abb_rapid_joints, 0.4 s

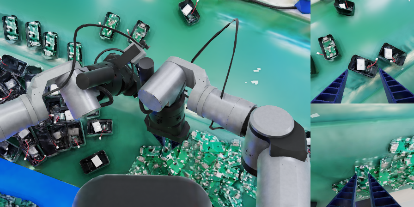R joints -64 -22 73 -66 -79 84 -12, 256 -73 15, -33 -7 -94, -34 -92 18, 25. L joints -53 40 -66 -86 47 37 75, 456 10 67, 41 -49 -77, -76 -64 0, 68. Camera 137 -38 1142, 21 0 -98, 1 -100 0
T_ROB_R: MoveAbsJ [-63.7,-22.3,73.3,-65.8,-78.6,83.8,-12.1], vmax, fine, tool0;
T_ROB_R: g_MoveTo 24.7;
T_ROB_L: MoveAbsJ [-52.8,39.5,-65.7,-85.8,46.7,36.9,74.7], vmax, fine, tool0;
T_ROB_L: g_MoveTo 68.0;

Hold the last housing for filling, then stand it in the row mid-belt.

T_ROB_R: MoveAbsJ [-64.8,-22.2,72.8,-66.1,-79.3,84.9,-11.6], vmax, fine, tool0;
T_ROB_R: g_MoveTo 0.0;
T_ROB_L: MoveAbsJ [-47.9,35.7,-61.3,-89.8,30.6,45.1,58.3], vmax, fine, tool0;
T_ROB_L: g_MoveTo 69.2;
